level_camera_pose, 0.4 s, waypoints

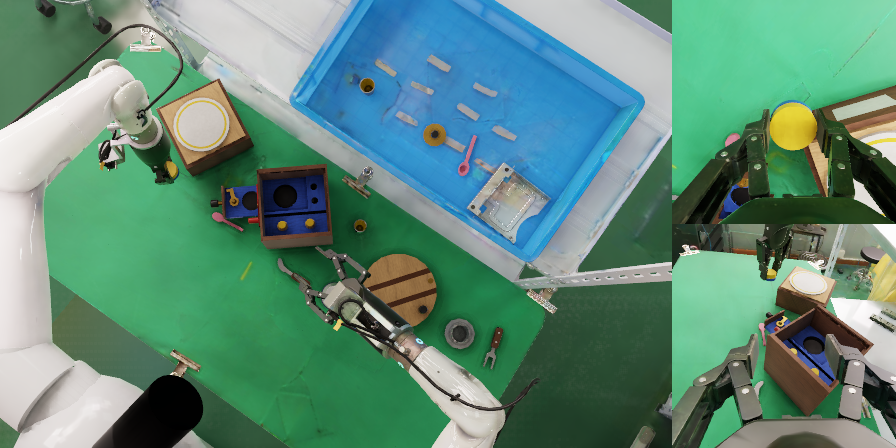R -52 1258 129, -67 41 62, 62 -15 77, 62. L -377 1434 354, -6 100 -8, -14 7 99, 41. Camera 1539, 0 99 16, 100 0 0
R487815282433541562562485577062 L406858339494600492486507599041

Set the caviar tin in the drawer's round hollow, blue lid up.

R487815282433541562562486577062 L434834321509598483455519587029
